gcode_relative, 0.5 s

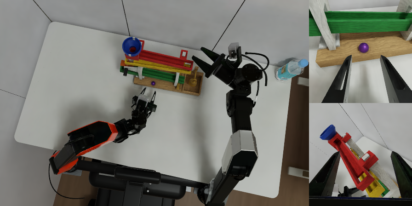R 492 -125 297, 44 90 -2, 73 -37 -57, 71. L 381 29 53, 96 -15 -24, -15 -99 0, 42. Camera 163 -35 1047, 17 3 -98, 21 -98 1

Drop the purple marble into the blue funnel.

T1 G91 G1 X0.0 Y0.0 Z0.0 A0.0 B0.0 C0.0 S72.1
T2 G91 G1 X-0.1 Y-0.4 Z-2.4 A0.0 B0.0 C0.0 S41.6
